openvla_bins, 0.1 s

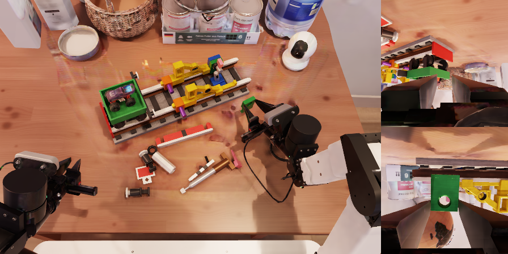R 165 -56 834, -48 -64 60, -87 45 -23, 36. L -258 80 682, 13 -45 88, -98 -18 6, 20. Camera 784, 3 -44 -90

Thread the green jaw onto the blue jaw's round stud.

129 128 131 129 127 126 68 128 128 128 128 128 128 59
